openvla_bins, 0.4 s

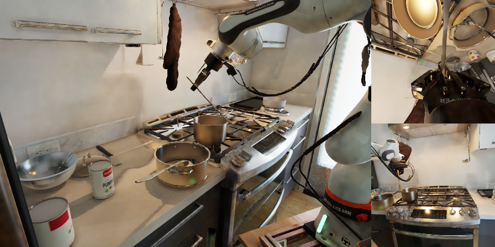R 38 -160 955, -59 71 38, -21 32 -92, 16. Camera 481, 1 -95 -33

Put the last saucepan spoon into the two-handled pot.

111 141 98 127 104 117 1
